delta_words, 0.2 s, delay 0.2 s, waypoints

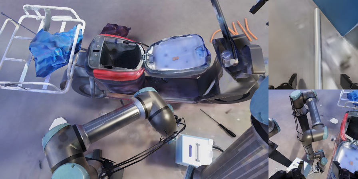R 339 361 392, -52 81 -27, -34 10 94, 62. L 194 1381 305, 19 96 -19, -71 0 -71, 87. Camera 1397, -8 90 43, 100 9 0

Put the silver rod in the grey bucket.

R right 0 open 1 L right 0 tipaway 0 close 41
